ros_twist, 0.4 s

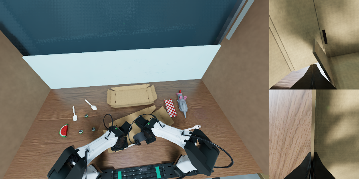R 198 -79 53, 8 3 -100, 94 32 9, 2. L 153 105 48, -2 2 -100, 8 -100 -2, 0. Camera -45 9 872, 65 -4 -76, -8 -100 -2

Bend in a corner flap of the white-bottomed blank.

right_twist: {linear: {x: 0.001, y: -0.001, z: 0.000}, angular: {x: 0.00, y: 0.00, z: -0.01}}
right_gripper: {position: 0.000}
left_twist: {linear: {x: 0.037, y: 0.006, z: 0.000}, angular: {x: 0.00, y: 0.00, z: 0.01}}
left_gripper: {position: 0.000}
